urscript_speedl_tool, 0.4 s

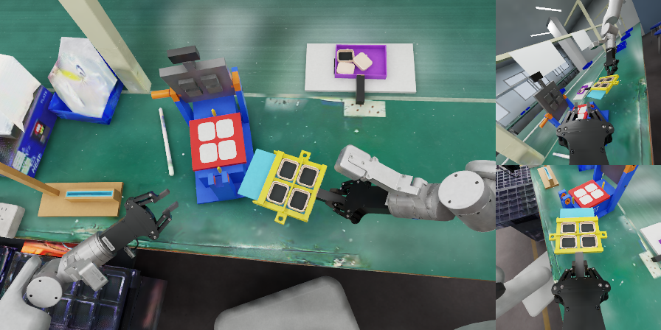R 90 719 196, -65 72 25, 38 3 92, 20. L -229 647 180, 83 -8 55, 50 55 -67, 22. Camera 857, -11 93 35, 99 12 0

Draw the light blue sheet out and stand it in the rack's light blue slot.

speedl(in_tool([0.212, 0.006, -0.017, 0.65, -0.03, -0.68]), a=5) # right
rq_move(230) # right
speedl(in_tool([-0.177, -0.076, -0.015, 0.08, -0.30, 0.89]), a=5) # left
rq_move(177) # left
